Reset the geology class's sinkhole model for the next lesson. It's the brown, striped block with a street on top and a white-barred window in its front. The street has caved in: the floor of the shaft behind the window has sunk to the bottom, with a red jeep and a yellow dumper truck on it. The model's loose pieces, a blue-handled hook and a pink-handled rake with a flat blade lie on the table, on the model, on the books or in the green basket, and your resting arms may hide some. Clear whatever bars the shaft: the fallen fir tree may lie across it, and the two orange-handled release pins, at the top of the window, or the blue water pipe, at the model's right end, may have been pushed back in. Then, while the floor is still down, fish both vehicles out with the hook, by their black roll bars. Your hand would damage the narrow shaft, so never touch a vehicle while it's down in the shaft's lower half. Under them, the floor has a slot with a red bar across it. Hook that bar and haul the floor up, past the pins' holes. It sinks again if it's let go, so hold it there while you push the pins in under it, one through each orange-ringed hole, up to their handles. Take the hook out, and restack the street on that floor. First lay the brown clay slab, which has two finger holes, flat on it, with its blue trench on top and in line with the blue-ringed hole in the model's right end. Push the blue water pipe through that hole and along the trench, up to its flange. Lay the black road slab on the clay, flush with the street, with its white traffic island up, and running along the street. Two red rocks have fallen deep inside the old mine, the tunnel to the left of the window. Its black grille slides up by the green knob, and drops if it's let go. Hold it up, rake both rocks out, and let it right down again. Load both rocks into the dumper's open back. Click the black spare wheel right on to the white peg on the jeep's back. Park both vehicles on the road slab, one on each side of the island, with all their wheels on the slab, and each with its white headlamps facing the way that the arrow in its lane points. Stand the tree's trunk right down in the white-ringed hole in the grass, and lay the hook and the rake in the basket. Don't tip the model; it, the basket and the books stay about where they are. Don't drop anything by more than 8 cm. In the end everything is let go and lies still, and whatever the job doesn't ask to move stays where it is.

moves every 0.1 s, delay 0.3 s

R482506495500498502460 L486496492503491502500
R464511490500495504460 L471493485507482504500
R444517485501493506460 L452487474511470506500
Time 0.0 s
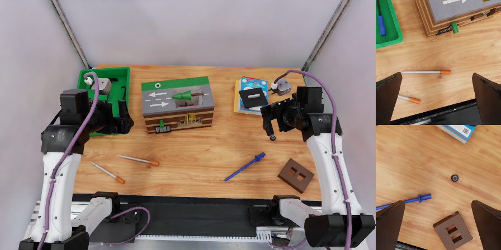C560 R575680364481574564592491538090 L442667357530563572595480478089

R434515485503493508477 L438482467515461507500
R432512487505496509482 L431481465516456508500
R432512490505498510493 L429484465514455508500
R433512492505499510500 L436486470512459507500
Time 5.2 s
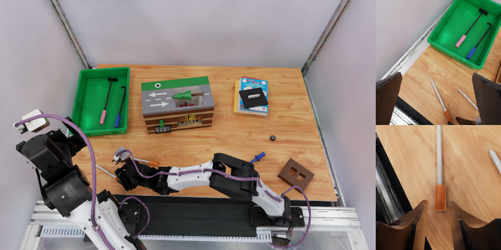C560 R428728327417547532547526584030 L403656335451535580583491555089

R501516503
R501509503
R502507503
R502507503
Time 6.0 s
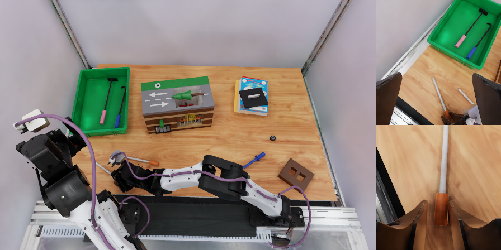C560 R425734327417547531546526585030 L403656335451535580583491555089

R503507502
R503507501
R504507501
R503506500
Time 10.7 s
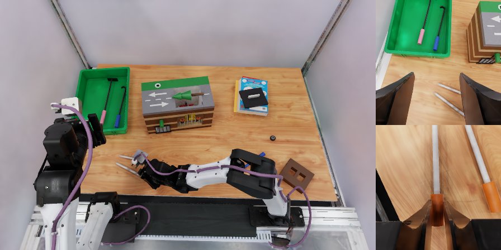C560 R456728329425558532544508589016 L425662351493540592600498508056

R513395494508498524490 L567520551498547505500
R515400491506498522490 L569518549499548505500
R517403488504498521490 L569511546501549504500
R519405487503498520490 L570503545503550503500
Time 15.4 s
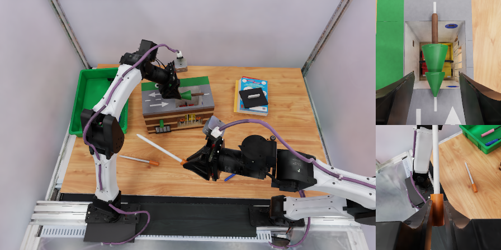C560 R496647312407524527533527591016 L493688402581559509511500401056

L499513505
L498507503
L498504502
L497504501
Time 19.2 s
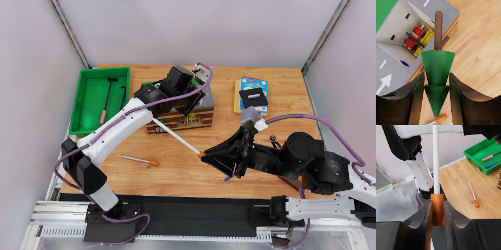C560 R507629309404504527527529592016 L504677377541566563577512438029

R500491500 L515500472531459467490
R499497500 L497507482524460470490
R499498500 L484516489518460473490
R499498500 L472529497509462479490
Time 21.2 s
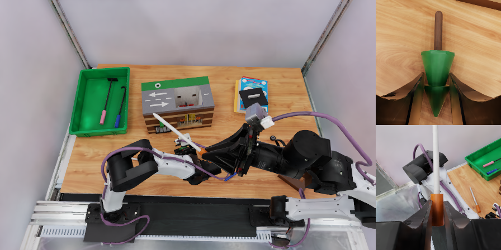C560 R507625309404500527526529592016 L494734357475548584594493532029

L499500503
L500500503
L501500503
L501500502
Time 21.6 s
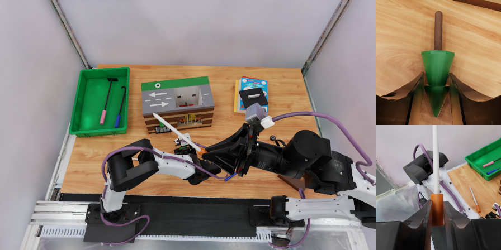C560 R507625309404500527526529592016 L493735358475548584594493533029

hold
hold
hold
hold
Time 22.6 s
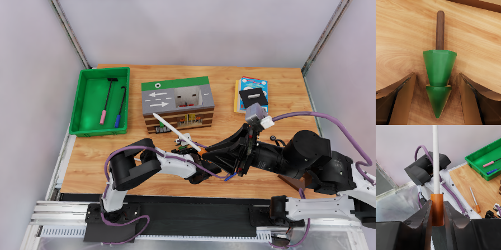C560 R507625309404500527526529592016 L493736358473547584594494533056

L502497499
L502497499
L502497499
L504490490
L507483481
L510474470500501500500
L512467462
L503468466495504510500
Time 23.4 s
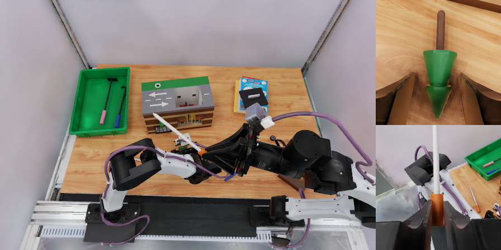C560 R507625309404500527526529592016 L493735357473547584594493534056

L493471474491506518500
L485476486487509525500
L482478491486511528500
L483479494485514529500
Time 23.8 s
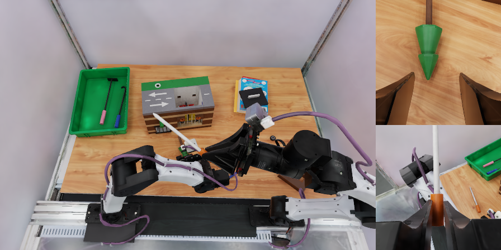C560 R507625309404500527526529592016 L500726347477549584595494529056

L484480495484516529500
L484479497484517529500
L485478497484518529500
L485477497484519528500
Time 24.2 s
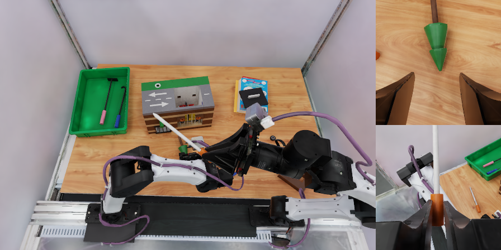C560 R507625309404500527526529592016 L498721344474554580597517519056

L485476497484519528500
L485476499484520527500
L486475500484521526500
L486476501484522525500
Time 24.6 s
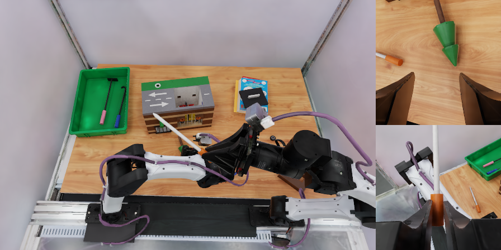C560 R507625309404500527526529592016 L495716343474560576592540500056

L487476501485523525500
L488477501485523524500
L489479502485524523500
L490481503485524523500
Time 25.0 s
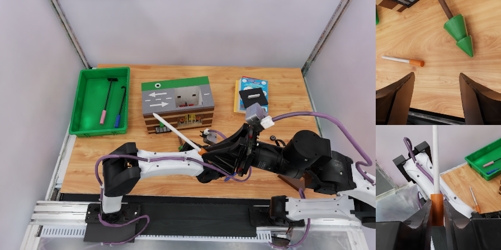C560 R507625309404500527526529592016 L493711343474565571580556478056

L491482503485524522500
L493484503486525522500
L493486503486525521500
L493488504486525521500
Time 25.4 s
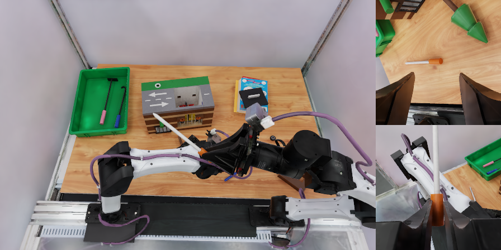C560 R507625309404500527526529592016 L490706344476570567562564455056

L494489505486525520500
L496491506486526519500
L497492505486526519500
L498494505486526518500
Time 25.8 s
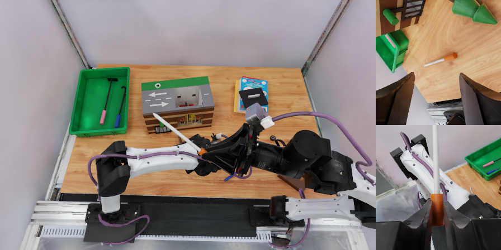C560 R507625309404500527526529592016 L489704344477574563538566436056

L500496506486526518500
L500499506486526517500
L501500507486527517500
L502503507486527516500
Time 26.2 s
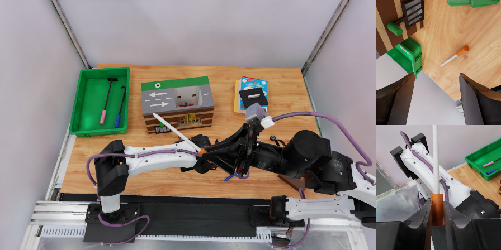C560 R507625309404500527526529592016 L488703345477578558511561422056

L503506507486527516500
L503510507486527516500
L503513507486528516500
L504517507486529516500
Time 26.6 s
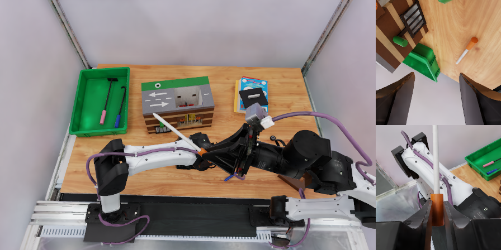C560 R507625309404500527526529592016 L487704347477582552484550415056

L504522506486529516500
L505524506486530515500
L506526506486530515500
L507527505487531514500
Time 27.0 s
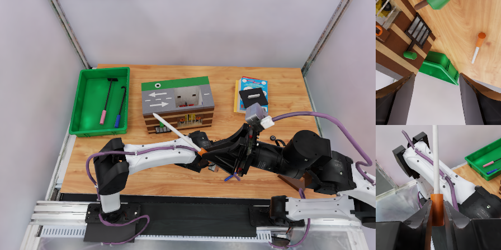C560 R507625309404500527526529592016 L489706349479585548459537416056

L507527505487531514500
L508529504487532513500
L509528504487532513500
L509529503488532512500
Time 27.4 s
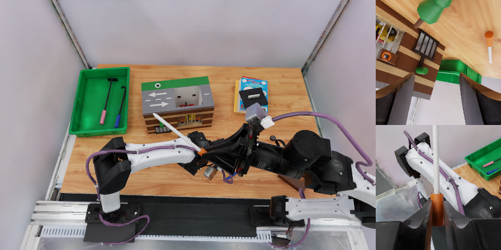C560 R507625309404500527526529592016 L490711350482588543436522427056

L510529502488533512500
L508528501489530511500
L508526500490528510500
L505522500492520508500
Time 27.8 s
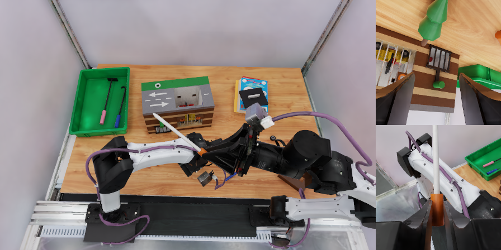C560 R507625309404500527526529592016 L493716352485591539417510445056

L502518499494514506500
L499515498496508505500
L497515498496505505500
L496514497497504505500
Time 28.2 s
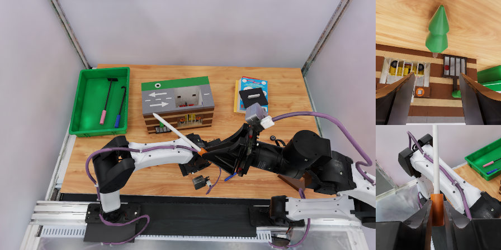C560 R507625309404500527526529592016 L495718353488592537408503462056

L496514497497504505500
L496513497497503504500
L497509498498502503500
L499504500
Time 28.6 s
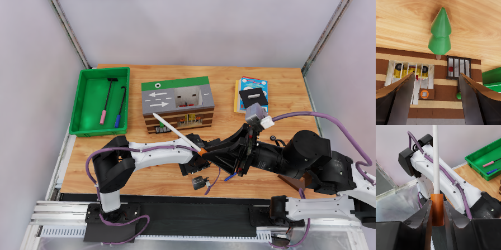C560 R507625309404500527526529592016 L495720353488593536406502465056

hold
hold
hold
hold
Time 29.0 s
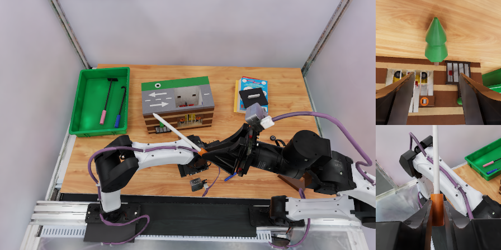C560 R507625309404500527526529592016 L495722352486593534406498467056

L498509503
L498518507
L497528511
L498533514501501499500
L501530512
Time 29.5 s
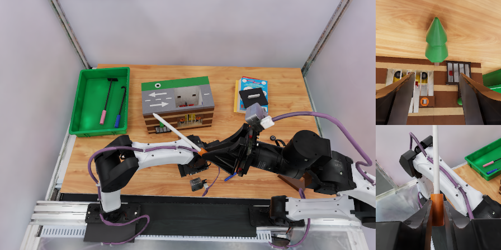C560 R507625309404500527526529592016 L494724353486593534406498467056

L505525509502502497500
L509518506502502496500
L508514504502502497500
L506508503
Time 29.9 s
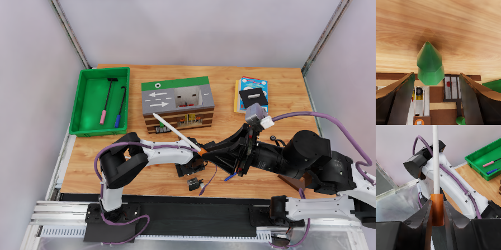C560 R507625309404500527526529592016 L491734356484593534406496467056

L505504502
L504501502
L502500501
hold
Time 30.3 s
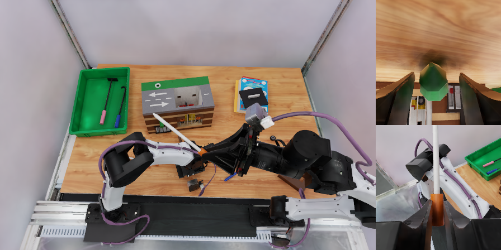C560 R507625309404500527526529592016 L493738356487593535405498468056

hold
L500500500500500500460
L500500500500500500460
L500500500500500500460
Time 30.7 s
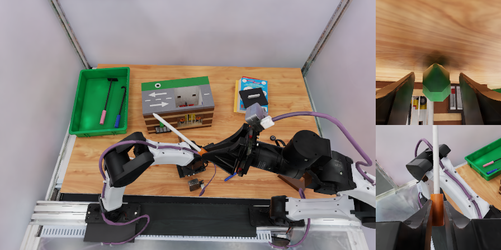C560 R507625309404500527526529592016 L493738357487593535405499468056

L500500500500500500470
L500500500500500500470
L500500500500500500470
hold
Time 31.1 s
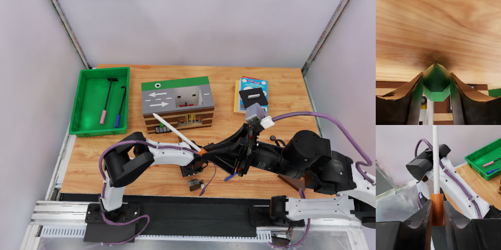C560 R507625309404500527526529592016 L494738357487593535405499468031

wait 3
L500488500
L500476500
L501456498505491496490
L503436497510483492490
L507420495517473483490
L507413492523466479490
L499418493524463475490
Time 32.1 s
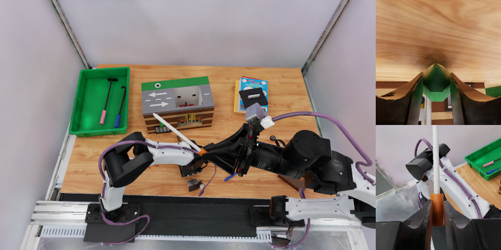C560 R507625309404500527526529592016 L492734356485593534407498464031

L492424497524461472490
L486431507524461468490
L485433515525462464490
L487436522525464461490
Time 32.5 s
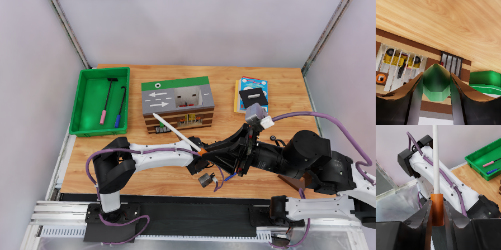C560 R507625309404500527526529592016 L495714353492587548423524442031

L488440529525465458490
L487445536525466457490
L485450540525467456490
L482453540525468456490
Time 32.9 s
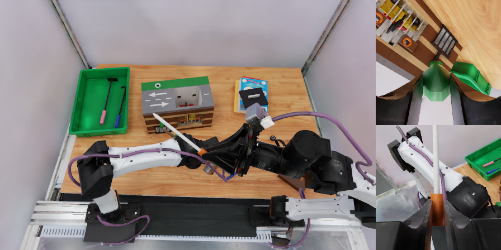C560 R507625309404500527526529592016 L491700356499579562455555429031

L480452540526470455490
L475447539528470455490
L470442537530470455490
L470440537530470455490
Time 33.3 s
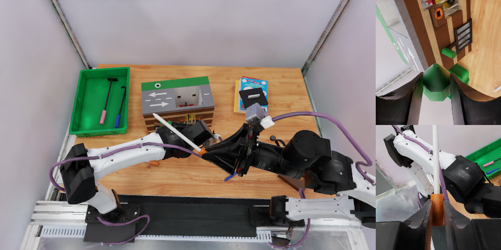C560 R507625309404500527526529592016 L485691367504565576498576435031

L470440537530469455490
L473442540528468455490
L474446540527467455490
L479448543524465455490
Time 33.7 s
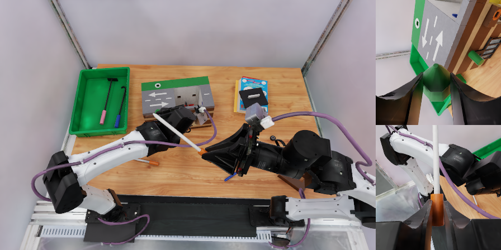C560 R507625309404500527526529592016 L475680378501545589541581458031

L485446546524464454490
L493448550522463454490
L495455548519463456490
L494467549518462458490
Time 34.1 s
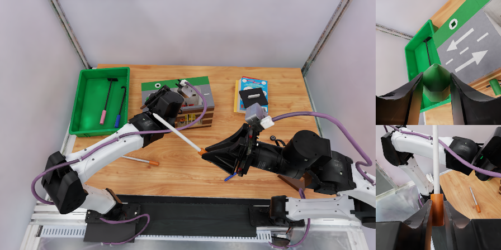C560 R507625309404500527526529592016 L468671391484532593574567490031

L491479549518461461490
L484494547520461465490
L480503545521461468490
L482510527518470476490
